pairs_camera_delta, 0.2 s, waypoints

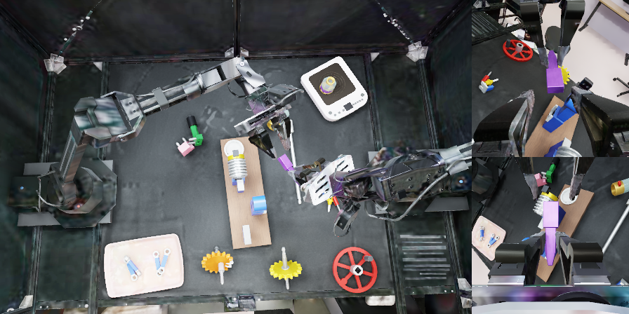R 137 34 811, -62 -6 78, 72 -44 54, 11. L 101 -19 822, 46 88 10, -73 44 -53, 38. Camera 1053, 0 -23 -97

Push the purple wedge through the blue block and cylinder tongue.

R: rotation rx=+0.0 ry=+0.0 rz=-0.1 grip=-11 | L: position x=+4 y=+14 z=+2 rotation rx=-0.3 ry=-0.2 rz=+0.6 grip=-1
